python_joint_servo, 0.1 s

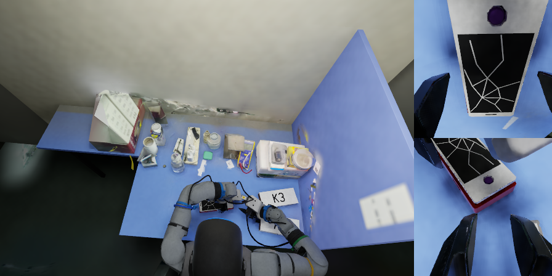R joints -11 -67 36 -17 39 8 31, 220 -118 59, 32 72 -62, 91 -41 0, 30. L joints -97 7 -98 24 -85 78 -10, 234 -9 43, -2 11 -99, -98 -19 0, 81. Camera 6 42 1026, 50 2 -87, 8 -100 2
right.servo_j([-0.191, -1.173, 0.625, -0.293, 0.675, 0.146, 0.537])
right.gripper.move(0.030)
left.servo_j([-1.692, 0.129, -1.706, 0.423, -1.477, 1.359, -0.175])
left.gripper.move(0.081)

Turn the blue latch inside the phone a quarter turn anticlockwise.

left.servo_j([-1.663, 0.114, -1.729, 0.444, -1.470, 1.339, -0.167])
left.gripper.move(0.082)
